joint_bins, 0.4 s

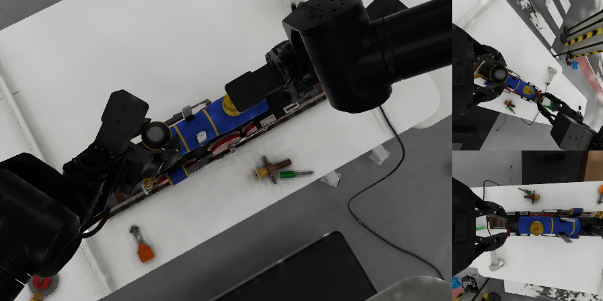R joints -87 -44 112 -111 -31 63 27, 448 -223 161, 20 -5 -98, 98 0 20, 40. L joints -72 43 -91 -104 72 43 4, 462 15 202, 28 -51 -81, -88 -48 0, 49. Camera 216 34 1101, 18 -11 -98, -52 -86 0

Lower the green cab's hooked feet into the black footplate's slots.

111 107 152 134 151 91 154 113 128 128 128 128 128 128 128 15
